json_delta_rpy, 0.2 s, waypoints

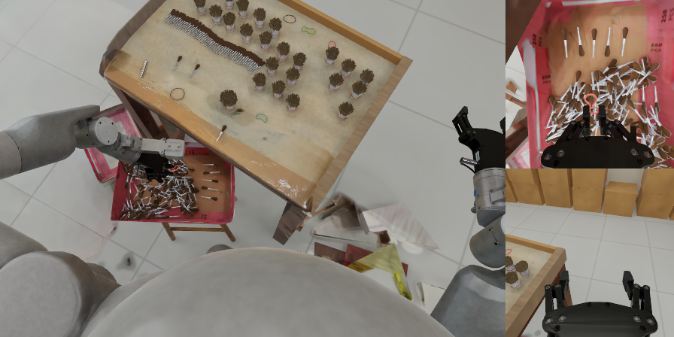R 568 -231 199, 95 15 -27, 16 -99 1, 69. L 287 375 -103, 17 -37 -91, -93 -37 -2, 11. Camera 114 41 791, 29 13 -95, 42 -91 0

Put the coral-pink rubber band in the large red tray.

{"left": {"position": {"x": -9.7, "y": -2.9, "z": -23.6}, "rotation": {"roll": -1.0, "pitch": 0.6, "yaw": 0.6}, "grip": 0.09}}
